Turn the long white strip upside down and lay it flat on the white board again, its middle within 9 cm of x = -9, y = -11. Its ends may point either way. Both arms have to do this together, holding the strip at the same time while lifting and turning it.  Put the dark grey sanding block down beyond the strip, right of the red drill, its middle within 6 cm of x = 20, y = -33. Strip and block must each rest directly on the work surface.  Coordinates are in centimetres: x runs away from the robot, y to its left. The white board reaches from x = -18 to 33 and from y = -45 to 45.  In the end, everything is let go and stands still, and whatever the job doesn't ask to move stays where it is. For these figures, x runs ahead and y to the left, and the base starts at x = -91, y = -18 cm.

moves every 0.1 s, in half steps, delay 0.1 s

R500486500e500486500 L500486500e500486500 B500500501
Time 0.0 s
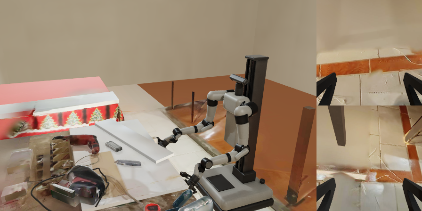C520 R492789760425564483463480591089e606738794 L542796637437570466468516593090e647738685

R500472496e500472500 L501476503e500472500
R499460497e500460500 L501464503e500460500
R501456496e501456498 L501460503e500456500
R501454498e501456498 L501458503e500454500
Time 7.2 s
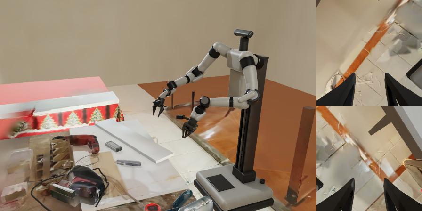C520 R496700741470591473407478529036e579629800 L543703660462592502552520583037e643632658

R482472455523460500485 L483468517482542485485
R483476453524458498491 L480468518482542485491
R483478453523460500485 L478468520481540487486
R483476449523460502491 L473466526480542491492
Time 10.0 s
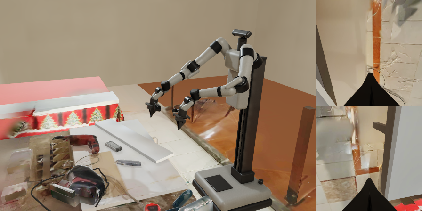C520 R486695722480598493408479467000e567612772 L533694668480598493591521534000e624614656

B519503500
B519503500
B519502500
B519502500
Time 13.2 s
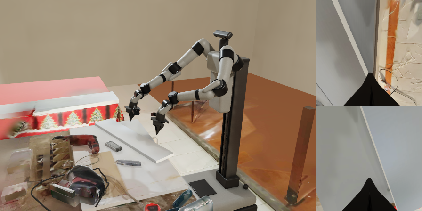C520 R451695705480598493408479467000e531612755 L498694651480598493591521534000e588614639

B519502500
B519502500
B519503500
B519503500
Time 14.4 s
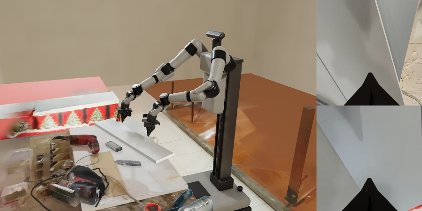C520 R438695699480598493408479467000e518612749 L485694644480598493591521534000e575614632

B519502500
B519502500
B519502500
B519503500
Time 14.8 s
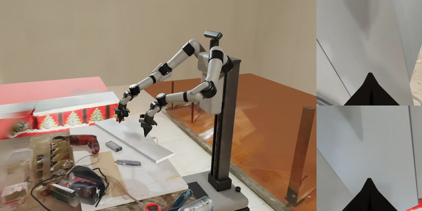C520 R433695697480598493408479467000e513612747 L480694642480598493591521534000e570614630

B519503500
B519503500
B519502500
B519502500
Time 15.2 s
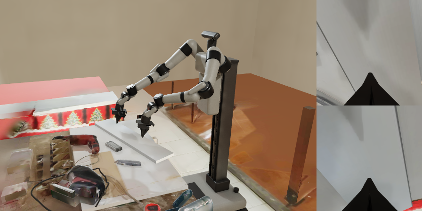C520 R429695695480598493408479467000e509612745 L476694640480598493591521534000e566614628

B519502500
B519503500
B519503500
B519503500
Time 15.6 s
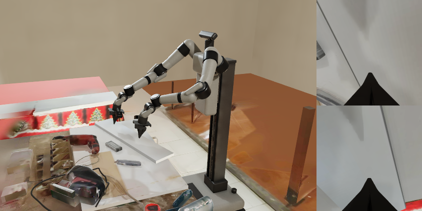C520 R425695693480598493408479467000e505612743 L472694638480598493591521534000e562614626

B519502500
B519502500
B519502500
B519502500
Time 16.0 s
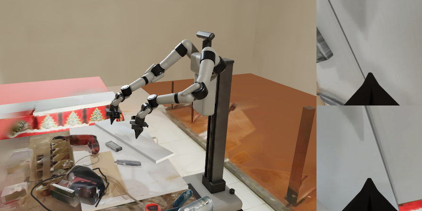C520 R420695691480598493408479467000e501612741 L467694636480598493591521534000e558614624

B519503500
B519503500
B520503500
B520502500
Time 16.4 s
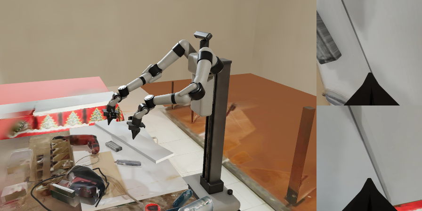C520 R415695689480598493408479467000e496612738 L462694634480598493591521534000e553614622

B520502500
B519502500
B519503500
B514502500
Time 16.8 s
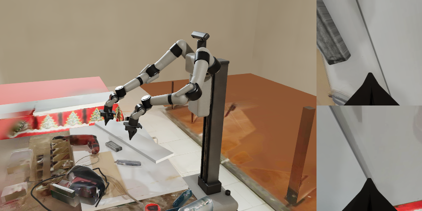C520 R411695686480598493408479467000e491612736 L458694632480598493591521534000e548614620

B509502500
hold
hold
hold
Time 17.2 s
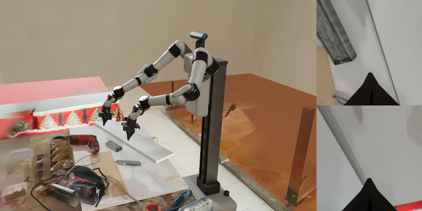C520 R409695685480598493408479467000e489612735 L455694630480598493591521534000e546614618

hold
R499504497 L501504498
R500510496 L500508494
R500510494 L500510494
R502510488 L501514496
R502512490 L501516498
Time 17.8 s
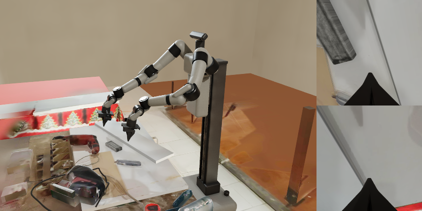C520 R408696685481598493408480467000e489613733 L456695629480598493592521534000e546614619

R501512492 L501514496
R501512492 L500512494
R501512492 L500514496
R502512490 L500514496
